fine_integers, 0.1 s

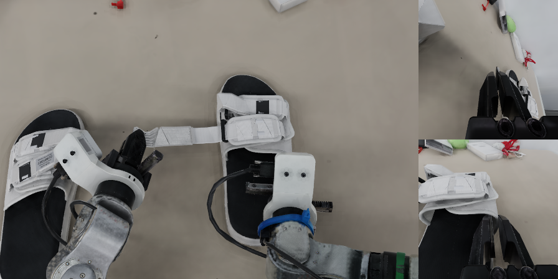R 352 -106 35, 91 -18 -37, -17 -98 6, 8. L 392 103 69, 90 -21 -37, 16 -64 75, 2. Camera 83 28 661, 45 -4 -89, -8 -100 0
35176,-10562,3460,24822,-1579,16722,834,39227,10274,6873,20544,7592,12331,180

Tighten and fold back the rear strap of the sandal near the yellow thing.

34916,-10971,2978,24816,-1620,16442,0,38986,9919,7730,20378,7439,12787,0
